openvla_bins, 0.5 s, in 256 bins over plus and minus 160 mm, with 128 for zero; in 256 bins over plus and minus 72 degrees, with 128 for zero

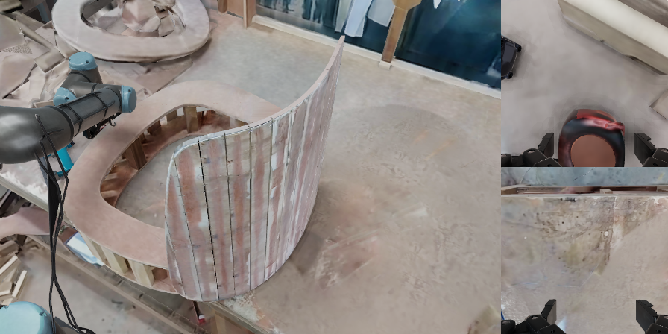R 545 320 625, 21 25 95, -86 -40 30, 87. L -497 -110 1498, 0 65 76, 63 -59 50, 88. Camera 1095, 0 -64 -77

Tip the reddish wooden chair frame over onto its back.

128 128 128 128 128 128 255 128 107 102 129 130 128 255
